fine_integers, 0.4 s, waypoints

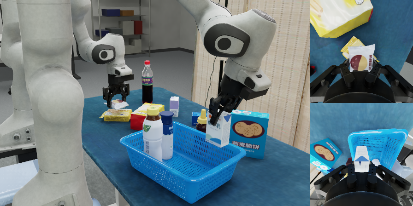R 469 -317 208, -6 34 -94, -99 -15 0, 38. L 397 314 73, -1 -1 -100, -98 -21 1, 73. Camera -140 -962 552, 48 82 -33, 86 -50 1
46851,-31675,20770,-21918,18877,3896,3783,39685,31412,7316,24392,-19654,-39,7287

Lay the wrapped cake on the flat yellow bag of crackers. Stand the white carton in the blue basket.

44948,-31662,20053,-22229,18509,3862,17,39788,31427,7270,24397,-19676,-25,7300
